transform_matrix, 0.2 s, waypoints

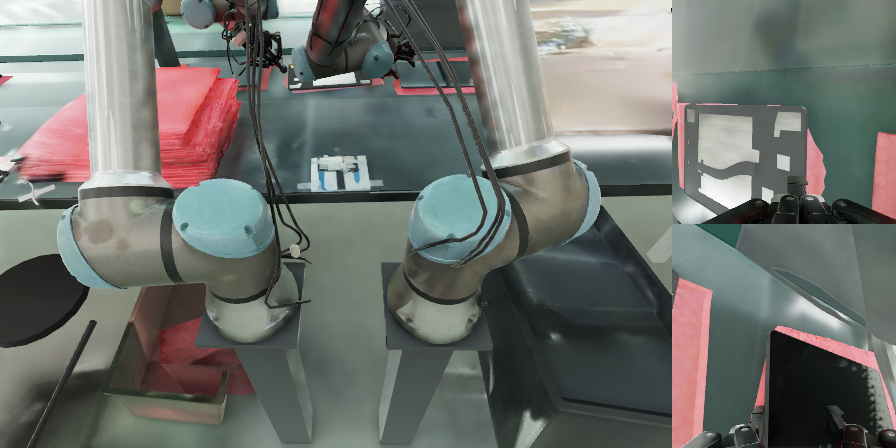R 762 -173 33, 48 -55 -68, 2 -77 64, 53. L 758 181 43, 6 -61 -79, -9 78 -61, 0. Camera -343 -10 565, 68 3 -74, 2 -100 -2
right matrix: 0.875 0.016 0.483 0.762 0.318 -0.771 -0.551 -0.173 0.364 0.636 -0.680 0.033; gripper: 0.053
left matrix: -0.994 -0.087 0.062 0.758 -0.107 0.784 -0.611 0.181 0.004 -0.614 -0.789 0.043; gripper: 0.000

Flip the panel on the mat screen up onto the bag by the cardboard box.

right matrix: 0.876 0.017 0.482 0.762 0.318 -0.771 -0.551 -0.169 0.362 0.637 -0.681 0.037; gripper: 0.052
left matrix: -0.994 -0.085 0.063 0.758 -0.106 0.784 -0.612 0.181 0.003 -0.615 -0.789 0.043
